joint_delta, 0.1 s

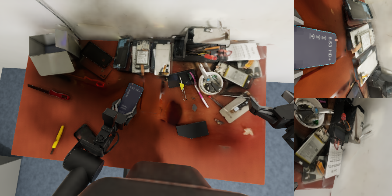R joints 54 -10 -25 -133 -10 24 30, 258 -339 155, 78 22 -59, 27 -96 0, 107. L joints 50 19 -11 -104 3 -5 0, 193 178 16, 78 -28 -57, -34 -94 0, 76. Camera 159 26 666, 11 9 -99, 8 -99 -9

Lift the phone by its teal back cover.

R500509502496479510507476 L511504503479500511502459
